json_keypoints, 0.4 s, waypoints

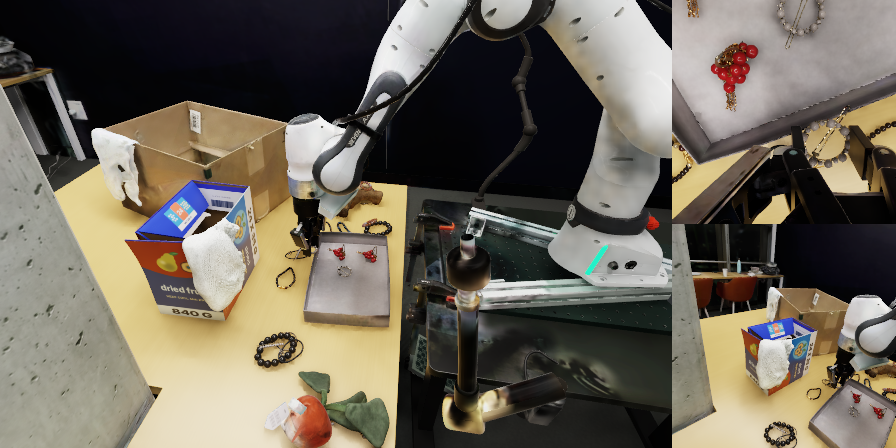R 630 2 65, -2 2 -100, 26 96 2, 37. Camera 404 752 683, 17 -80 -57, -98 -21 0
{"arm": {"points": [632.7, -0.7, 184.7, 622.9, -25.8, 64.3, 637.9, 29.6, 65.2]}}

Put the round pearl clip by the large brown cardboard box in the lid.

{"arm": {"points": [551.6, 91.5, 185.3, 551.1, 81.3, 65.4, 550.7, 101.3, 65.3]}}
